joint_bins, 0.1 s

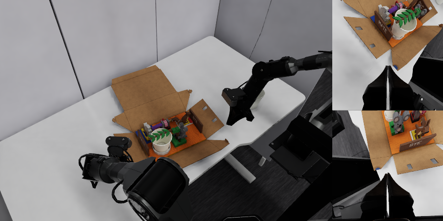R joints 17 83 -38 37 48 -73, 203 -138 94, 1 50 -86, 90 -39 -22, 0. L joints 14 89 -43 -39 54 86, 262 254 91, 14 -48 -86, -75 -62 23, 0. Camera -128 424 879, 51 -40 -76, -62 -79 0

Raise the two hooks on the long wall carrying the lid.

121 135 122 131 128 118 0 125 136 119 125 125 130 0
